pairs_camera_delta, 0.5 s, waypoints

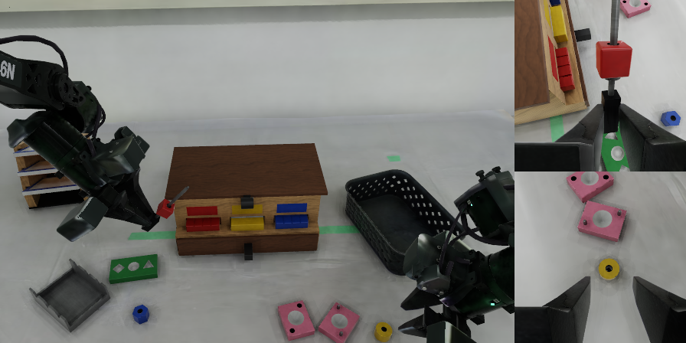R 204 196 561, -52 53 66, 34 -59 74, 35. L -169 68 626, 63 67 39, -18 62 -77, 12. Camera 561, 0 -78 -62

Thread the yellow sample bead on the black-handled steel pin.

R: position x=+6 y=+5 z=+1 rotation rx=-0.1 ry=+1.0 rz=-0.5 grip=+1 | L: position x=+0 y=+0 z=+0 grip=-12
